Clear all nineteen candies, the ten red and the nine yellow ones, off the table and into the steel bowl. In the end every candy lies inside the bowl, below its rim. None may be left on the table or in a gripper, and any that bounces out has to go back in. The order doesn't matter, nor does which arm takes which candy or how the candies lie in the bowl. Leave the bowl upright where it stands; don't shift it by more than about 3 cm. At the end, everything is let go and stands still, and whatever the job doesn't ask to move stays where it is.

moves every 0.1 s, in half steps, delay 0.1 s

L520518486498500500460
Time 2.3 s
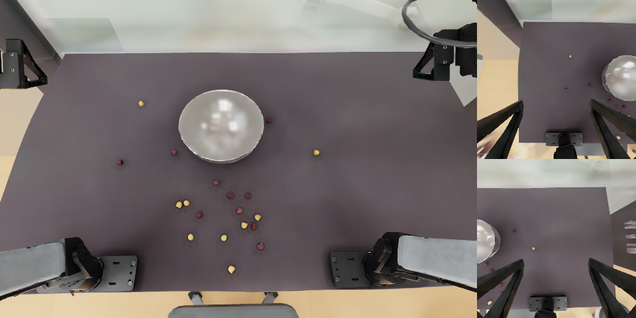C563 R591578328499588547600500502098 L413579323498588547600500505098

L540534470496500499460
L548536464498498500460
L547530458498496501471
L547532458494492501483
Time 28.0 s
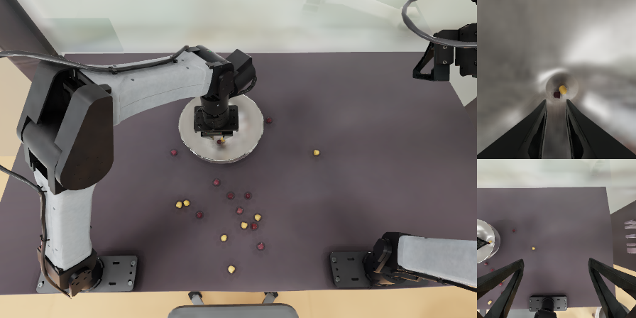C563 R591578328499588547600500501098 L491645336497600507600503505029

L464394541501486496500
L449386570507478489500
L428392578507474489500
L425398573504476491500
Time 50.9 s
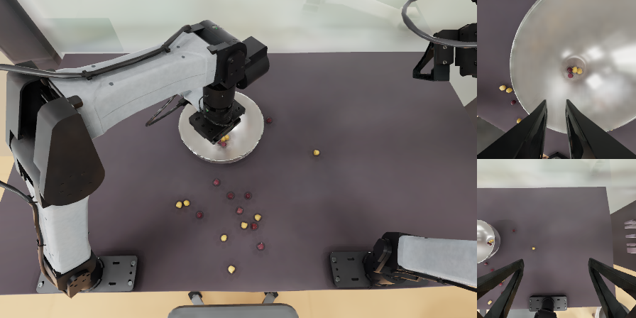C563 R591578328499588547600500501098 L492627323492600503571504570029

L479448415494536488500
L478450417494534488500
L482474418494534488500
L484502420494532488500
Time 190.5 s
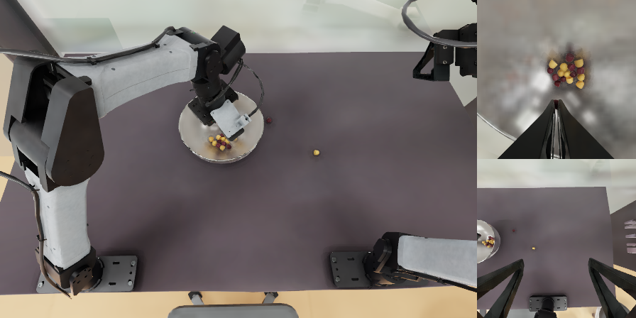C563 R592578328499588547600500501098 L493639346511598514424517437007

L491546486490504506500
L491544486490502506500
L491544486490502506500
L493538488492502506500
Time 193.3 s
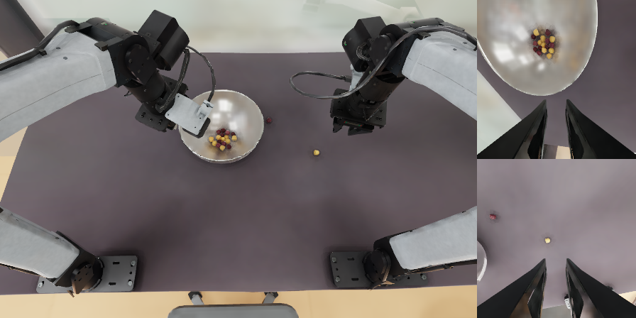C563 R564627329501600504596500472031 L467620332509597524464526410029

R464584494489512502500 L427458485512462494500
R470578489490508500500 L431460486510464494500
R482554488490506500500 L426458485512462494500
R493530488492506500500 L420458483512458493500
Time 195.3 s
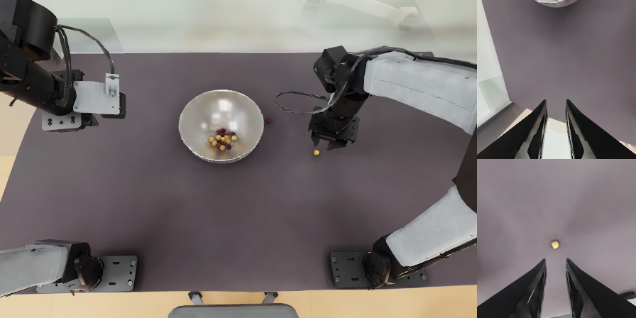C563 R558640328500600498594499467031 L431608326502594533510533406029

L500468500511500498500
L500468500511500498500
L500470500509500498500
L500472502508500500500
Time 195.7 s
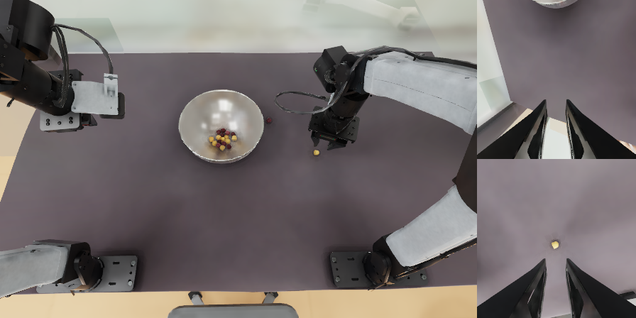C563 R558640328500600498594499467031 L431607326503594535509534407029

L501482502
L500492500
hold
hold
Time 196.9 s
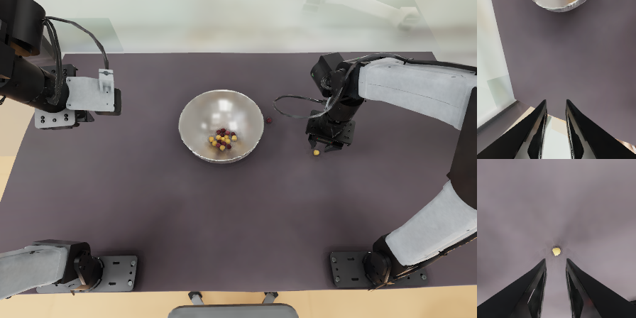C563 R558646329500600498594499467031 L431604326503593537509537407029

R501518502
R502520500
R502518499
R502516499
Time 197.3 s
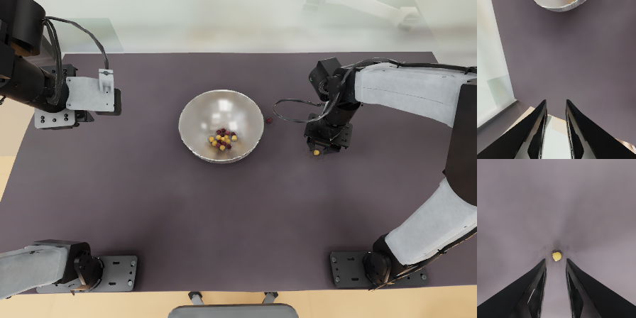C563 R558649329500600498594499467031 L431604326503593537509537407029

R502516499
R502518499
R502512499
R502506499
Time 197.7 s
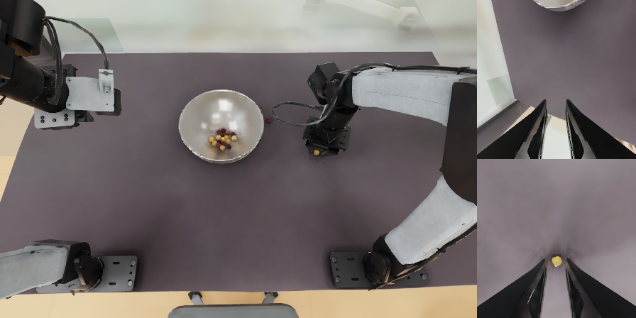C563 R558652329500600498594499467031 L431604326502593537509537407029

hold
hold
hold
R502500500500500500478
R502500500500500500478
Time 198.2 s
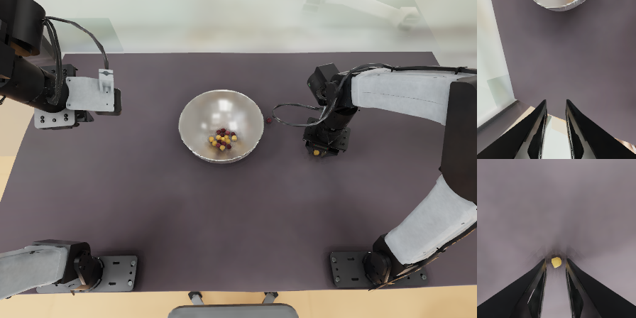C563 R558652329500600498594499467019 L431604326502593537509537407029

R500500500500498500490
hold
hold
hold
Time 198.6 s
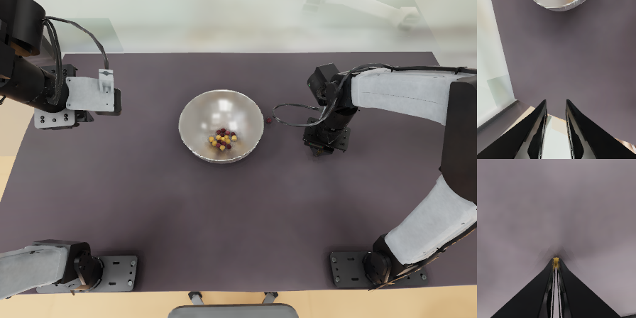C563 R558652329500600498594499467008 L431604326502593537509537407029

R494460501
R490420500502500499500
R464388514508500500500
R435370534520500503500
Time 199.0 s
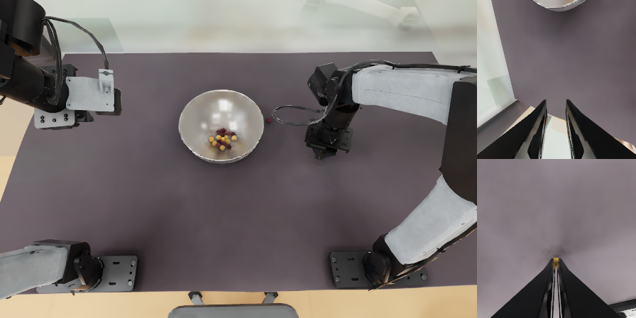C563 R558646326502600492595495469008 L431604326502593537509537407029

R420368537522502503500
R421374529518506502500
R447410525516510502500
R475450521512510501500
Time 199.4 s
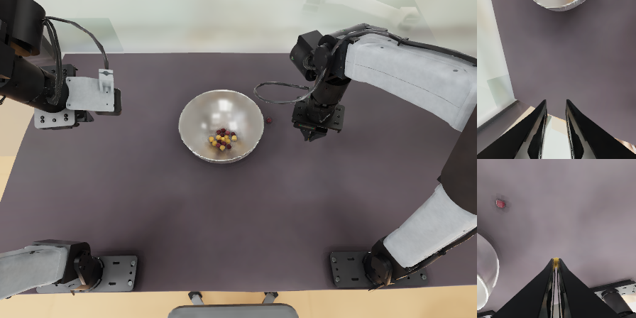C563 R545628330500600499596500471008 L431604326502593537509537407029

R498478510507510497500
R500482508505508497500
R500482508505506497500
R498480508504504499500
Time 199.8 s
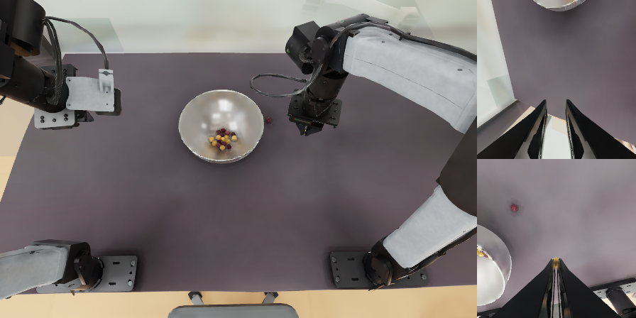C563 R545627330500600499595500468008 L431604326502593537509537407029

R498484508504504499500
R499490504
R500496502
hold
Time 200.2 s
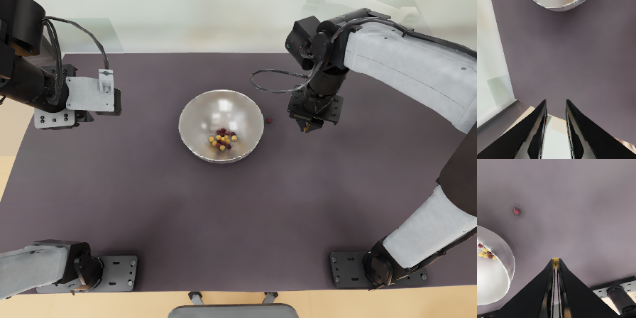C563 R544626331501600501594500467008 L431604326502593537509537407029

hold
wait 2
R470492505
R442486511502498500500
R429488514
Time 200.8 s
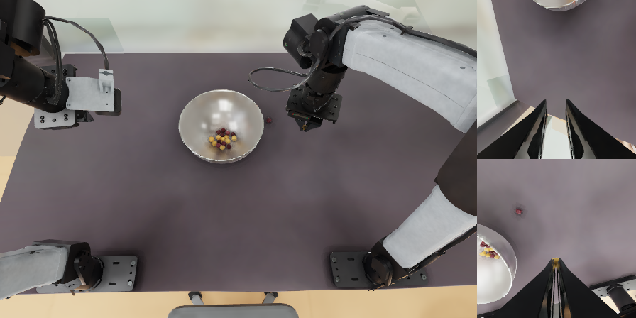C563 R540624332501600502595500468008 L431604326502593537509537407029

R427492512502502499500
R427492514502506499500
R433492515502506499500
R431496515502506499500
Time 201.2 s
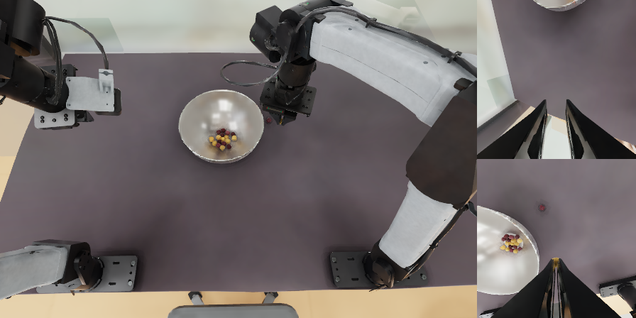C563 R527621334501600503595500470008 L431604326502593537509537407029

R428500516503506497500
R431502515503504497500
R434522509503504497500
R437540508502506499500
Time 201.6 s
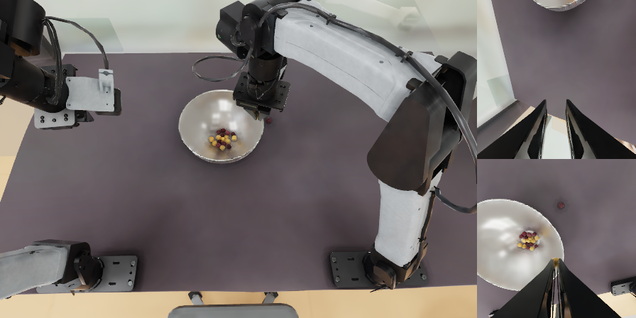C563 R514621336502600505595500469008 L431604326502593537509537407029

R448546504503506497500
R452558503502506499500
R456562504504504499500
R463562502
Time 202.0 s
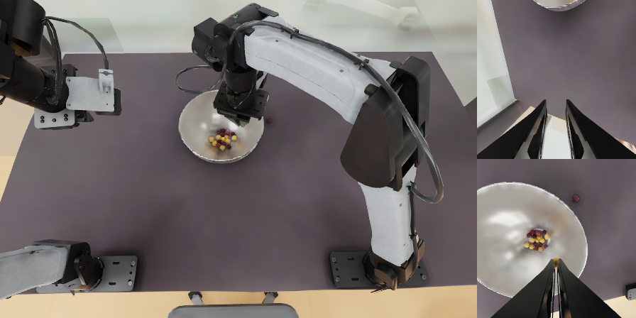C563 R505628336502600507595500468008 L431604326502593537509537407029

R480552497
R493554496
R500552500
R505556497499502496500
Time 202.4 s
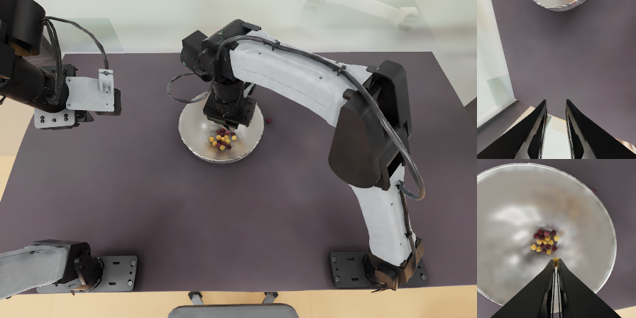C563 R501633337501600509595502468008 L431604326502593537509537407029

R506556493497502493500
R507552489496502493500
R506546491497500493500
R508544494497500495500
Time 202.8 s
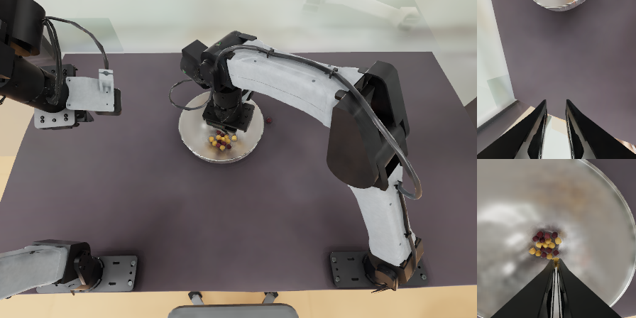C563 R500638336501600509595502467008 L431604326502593537509537407029

R508544494497500495500
R508544494495500495500
R510540492496500493500
R510536492495500495500
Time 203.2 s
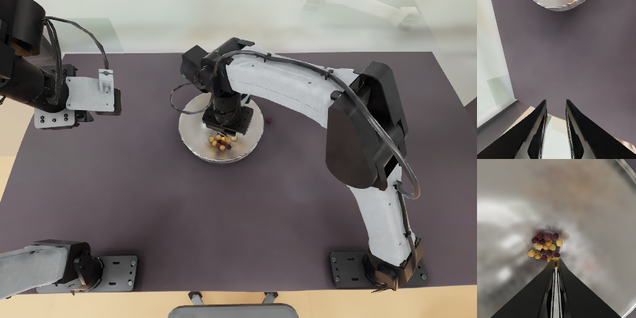C563 R500640336502600509595502468008 L431604326502593537509537407029

R510530494497500495500
R510528494497500495500
R510526494497500495500
R510526494497500495500
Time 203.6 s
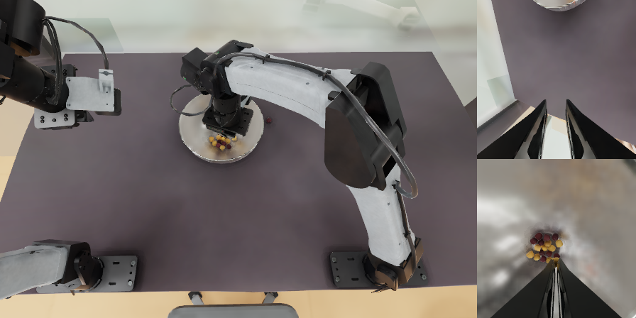C563 R500642336502600509595501468008 L431604326502593537509537407029

R508520494
R505512497
R502506499
hold
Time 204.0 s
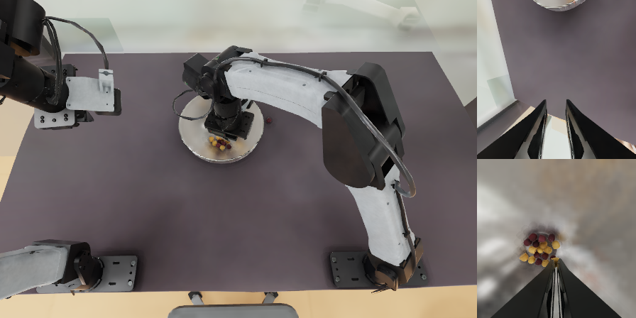C563 R501644335504600508595499468008 L431604326502593537509537407029

hold
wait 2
R500498500500500500523
R500496500500500500523
R506460508503506507512
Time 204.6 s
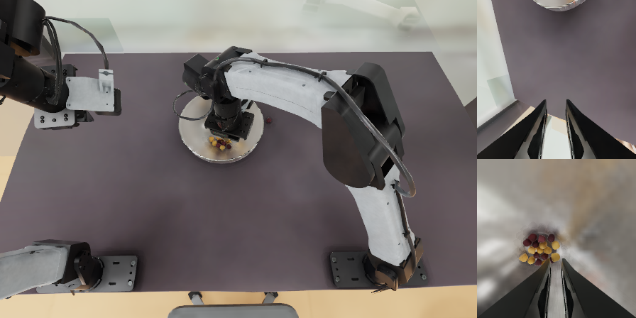C563 R501644335504600508595499468029 L431604326502593537509537407029

R513424513505514514500
R533396533503524521500
R547368552505532532500
R555354572505538538500
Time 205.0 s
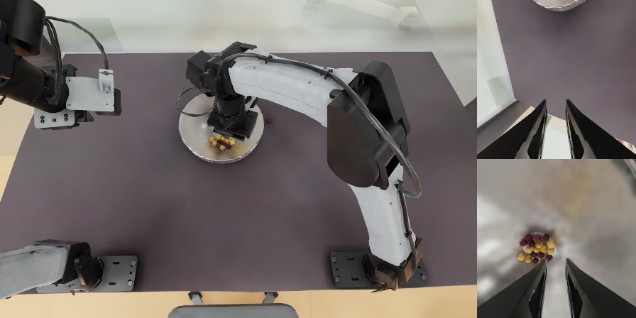C563 R506639338502600506591500460030 L431604326502593537509537407029

R557354573505538538500
R551378561502532533500
R551402553499528529500
R545418543500524525500
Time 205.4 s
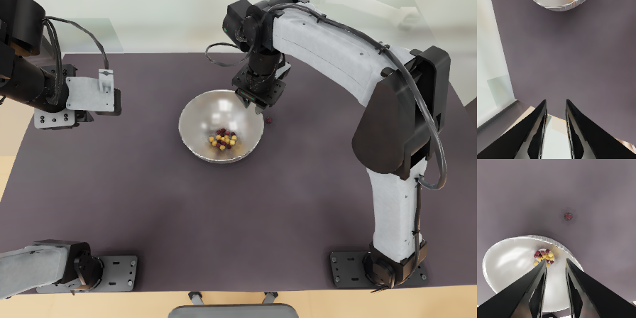C563 R517625349492599506581510442030 L431604326502593537509537407029

R546452540497524522500
R551486537493524521500
R552502533492522519500
R542532522486524515500
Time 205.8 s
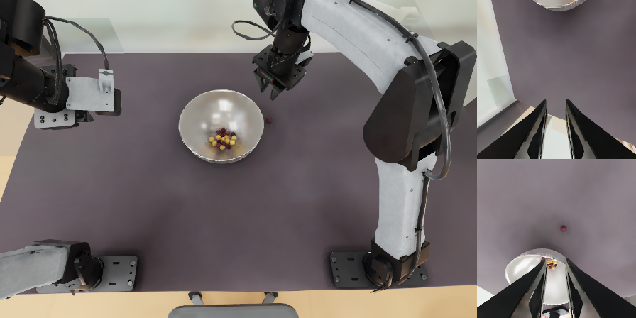C563 R527622356485599505571514431030 L431604326502593537509537407029

R528558513482524514500
R517566506478522513500
R503572497474524512500
R494568492476526513500
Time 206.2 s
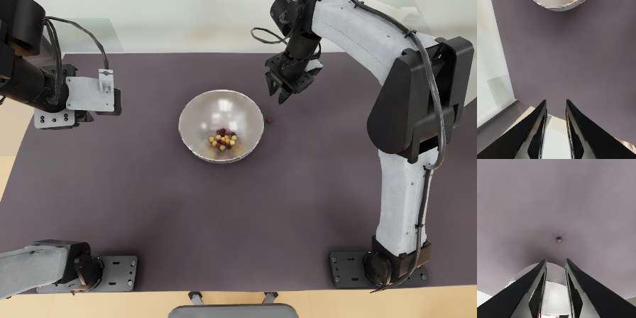C563 R531633358483598498563510423030 L431604326502593537509537407029

R486564489478526513500
R488542489483520510500
R490532491486514507500
R491528496490510506500
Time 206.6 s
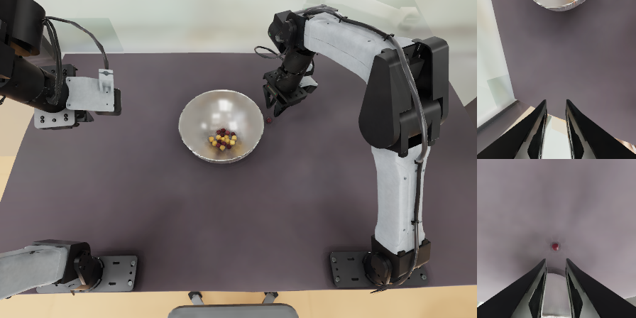C563 R529643356480598491555504416030 L431604326502593537509537407029

R491530496491506504500
R493528494491504504500
R493522494493504503500
R493516496495504503500
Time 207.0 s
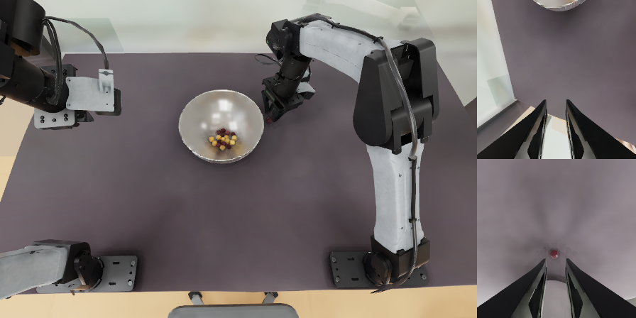C563 R529648356480597489553501415030 L431604326502593537509537407029

R491514494495502503500
R489514493495502503500
R489516493493500503500
R491512494495500503500
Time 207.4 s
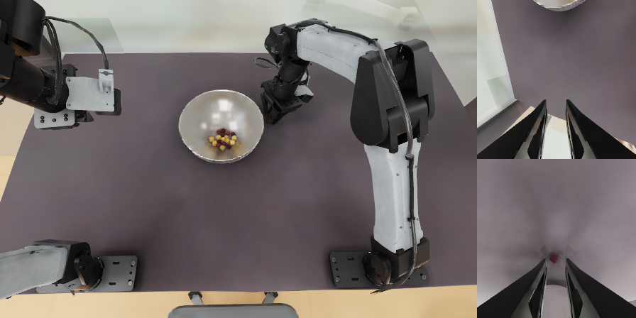C563 R529651356481597487552499415030 L431604326502593537509537407029

R493506496
R492496498
R492496498
R492496498
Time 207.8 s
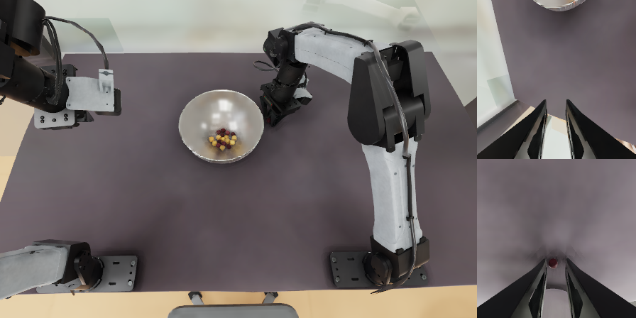C563 R529652355481597486552498415030 L431604326502593537509537407029

R492494498
R492496498
R494496499
R496496499
R498496500
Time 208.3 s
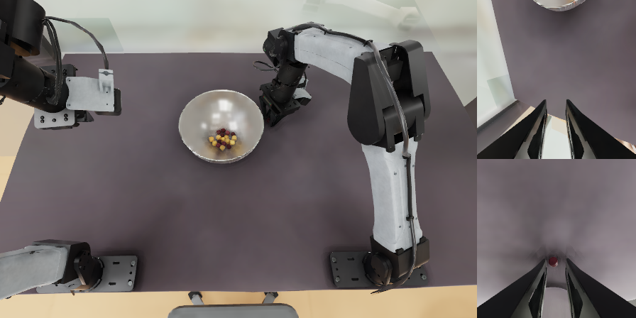C563 R528652355480597486552498415030 L431604326502593537509537407029

hold
hold
hold
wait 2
R500498502500500500478
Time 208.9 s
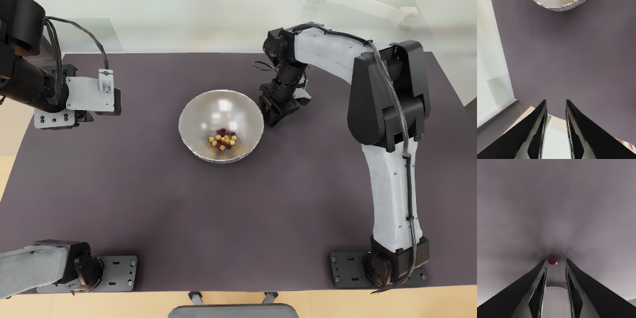C563 R528652355479597486552498415030 L431604326502593537509537407029

R500498502500500500478
R500498502500500500491
hold
hold
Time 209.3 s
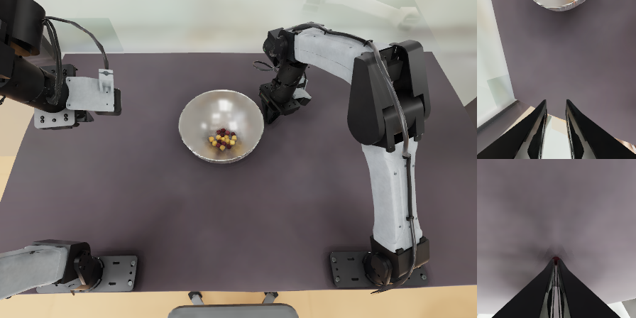C563 R528652355479597486552498415007 L431604326502593537509537407029

hold
R500456502507502497500
R501414502512502494500
R501376504519502490500
R499344514531502489500
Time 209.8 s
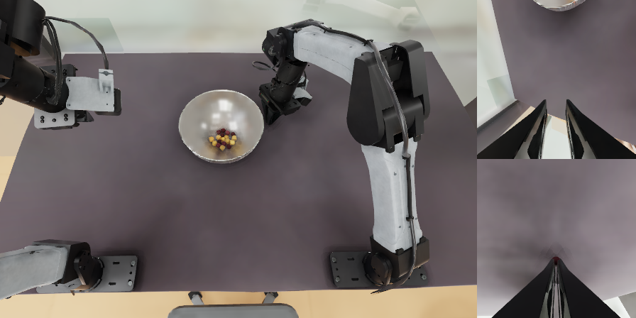C563 R528646353482597483552495414007 L431604326502593537509537407029

R500376518530502493500
R505422515522502495500
R512466509512502494500
R513484505505502495500
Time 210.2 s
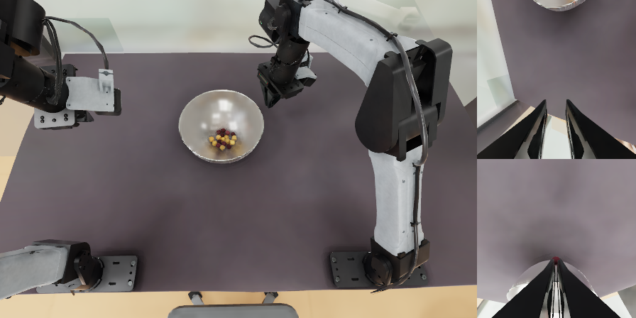C563 R526633354484599494551503414007 L431604326502593537509537407029

R511484505505502497500
R509484504505502497500
R507482504505500497500
R505482505
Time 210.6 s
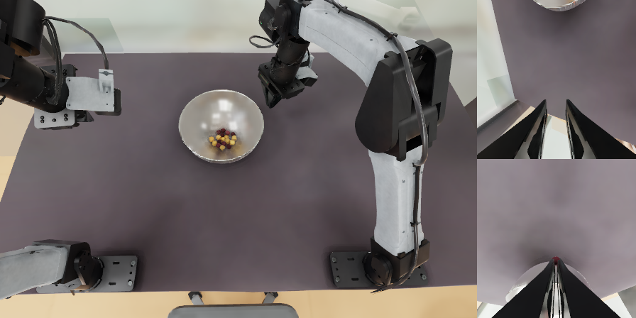C563 R527633354486599494551502414007 L431604326502593537509537407029

R503484505
R501488502
R502492500
R500496500
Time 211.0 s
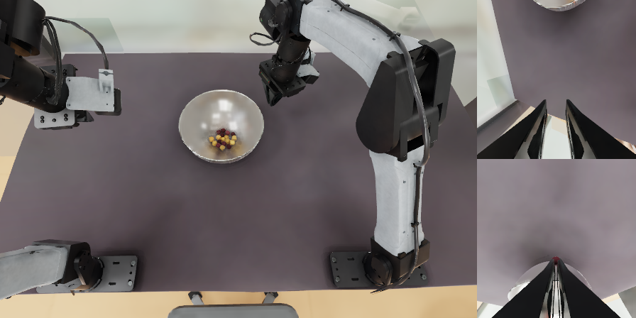C563 R527631355486599496551504414007 L431604326502593537509537407029

hold
hold
hold
R492462492507500496500
R484424482514502491500
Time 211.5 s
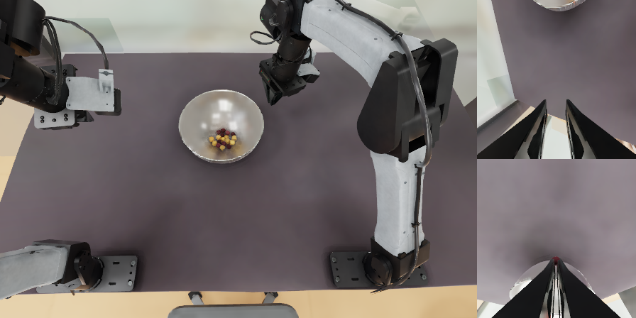C563 R528630354487599496551503414007 L431604326502593537509537407029

R456406469523502489500
R431408459527504488500
R426466464522506487500
R434522476517508488500
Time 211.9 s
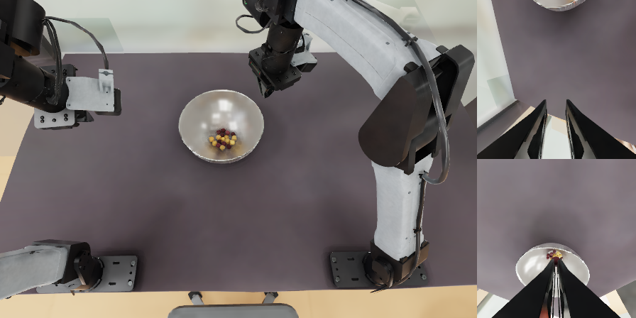C563 R518615347492599508554511417007 L431604326502593537509537407029

R447556488511510486500
R456574488503510486500
R451580489500508490500
R449594488496508491500
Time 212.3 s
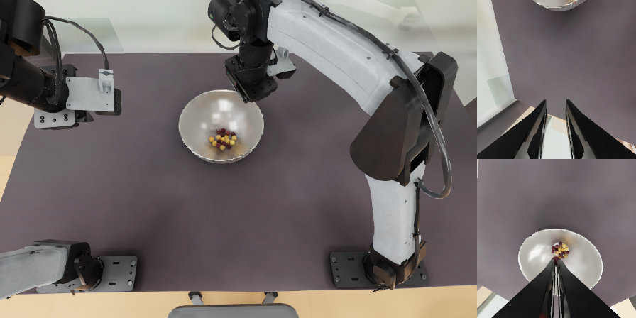C563 R507618346492598518552519417007 L431604326502593537509537407029

R448612484491506488500
R449618482489504487500
R453612483490504489500
R468588488492504490500
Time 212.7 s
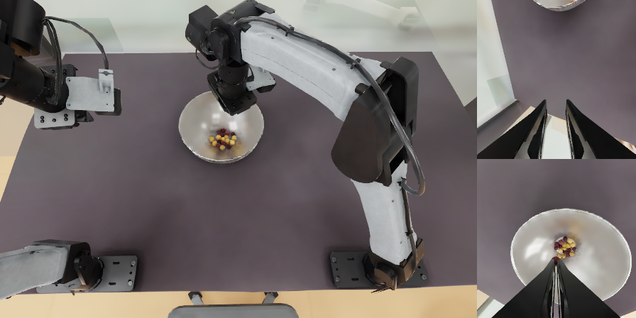C563 R498629345494598516552517416007 L431604326502593537509537407029

R474576490494504492500
R473572492494504492500
R471570493496502493500
R473566494496502493500
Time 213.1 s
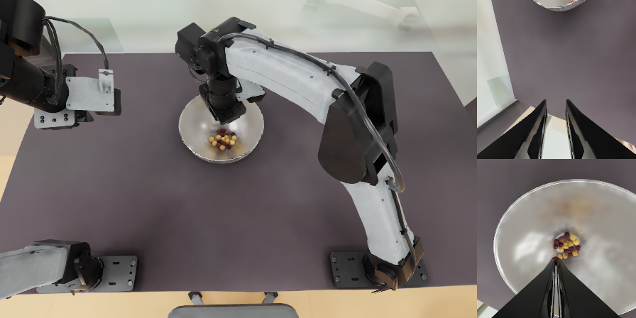C563 R495634343496599515551515416007 L431604326502593537509537407029

R476558496497502495500
R478552497
R480552497
R481554495497502495500
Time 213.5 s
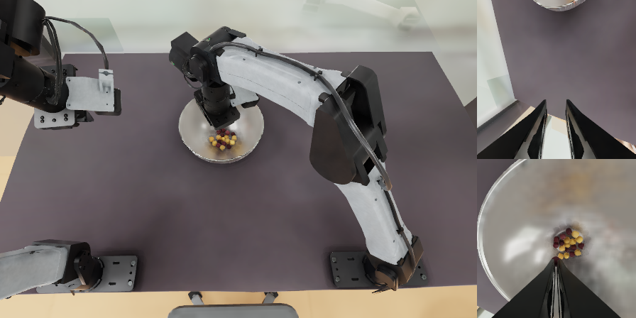C563 R492637343496599515551515415007 L431604326502593537509537407029

R481556495497502493500
R482552496497502493500
R486548499497500495500
R492544498497500495500
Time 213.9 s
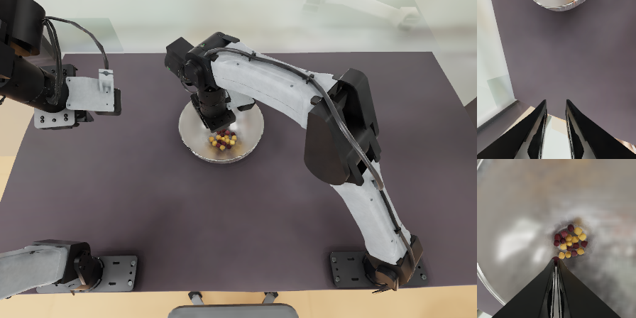C563 R490639342496599515551515415007 L431604326502593537509537407029

R494542499497500495500
R494542499495500495500
R495542497495500495500
R497536497497502495500
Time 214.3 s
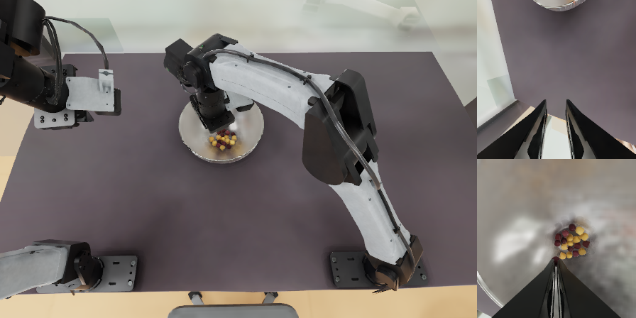C563 R490642343497599514551514415007 L431604326502593537509537407029

R497520497
R499508496
R500506498
R502506500
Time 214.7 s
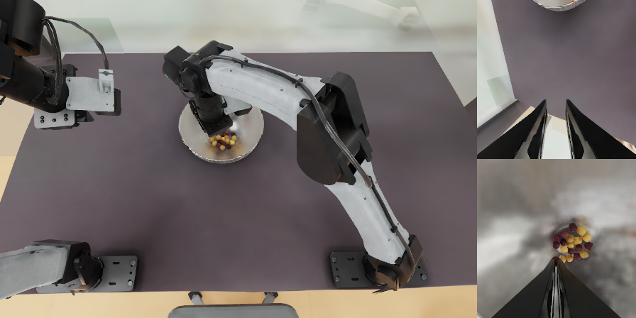C563 R489643342498599514551513415007 L431604326502593537509537407029

R504506499
R502504499
R502502499
R504502499
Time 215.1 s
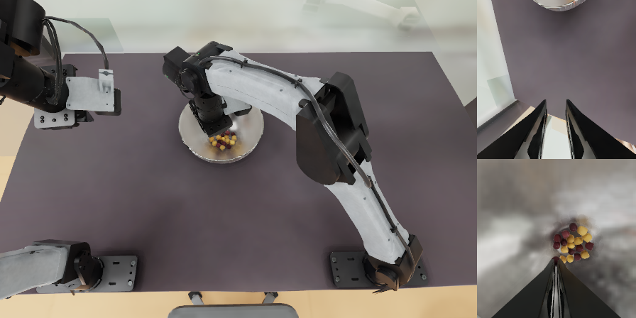C563 R489644342498599514551513415007 L431604326502593537509537407029

R502502499
R502502499
R502502499
R502502499
R502500499498498500540
R502498499498498500540
R518464484498498500527
R532428470498500500509
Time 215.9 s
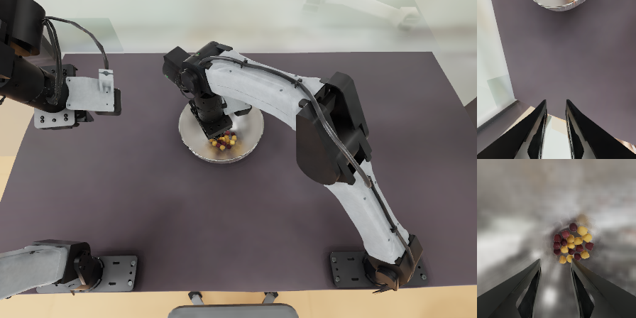C563 R489644342498599514551513415051 L431604326502593537509537407029

R542392461500500500505
R537350466508500510500
R534336467511498513500
R538344462508498510500
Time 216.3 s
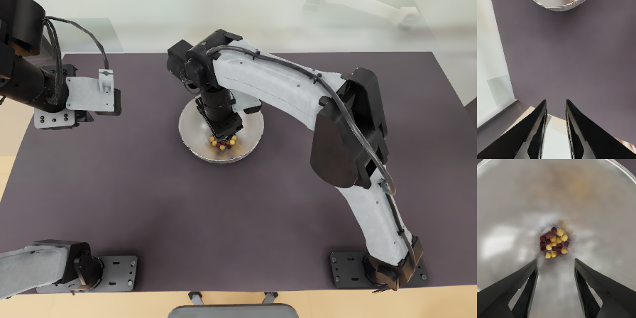C563 R497630335501599511551509414055 L431604326502593537509537407029

R525394473506498508500
R504432493508500510500
R494452499508498510500
R496456499508500510500
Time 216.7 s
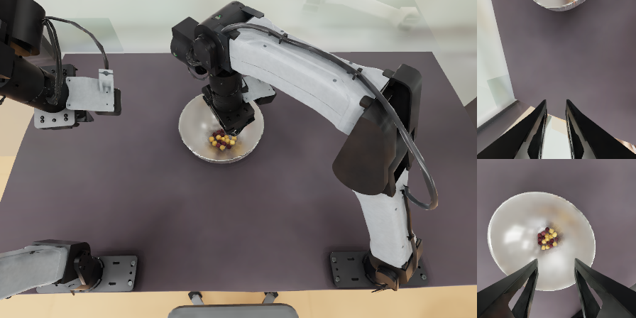C563 R501622332502599511551508414055 L431604326502593537509537407029

R496456499508500510500
R496456499508500510500
R496460499506500508500
R496470501505500505500
